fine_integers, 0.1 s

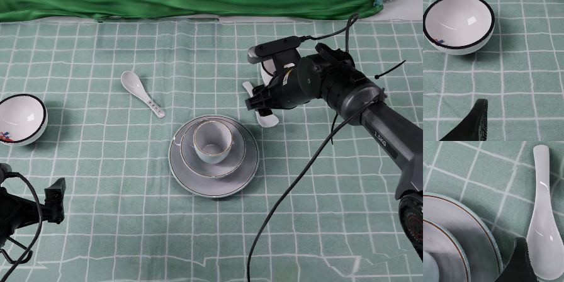R 436 -102 89, 34 21 -92, 39 -92 -7, 51. L 230 296 152, 75 0 -66, 0 -100 0, 98. Camera 22 1 761, 43 1 -90, 3 -100 0
43601,-10178,8903,-28850,-5625,-5783,5080,23018,29620,15193,-28628,15,-12889,9771

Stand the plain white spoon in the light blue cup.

43165,-10359,6468,-28831,-5633,-5805,5030,23018,29620,15193,-28628,15,-12889,9860
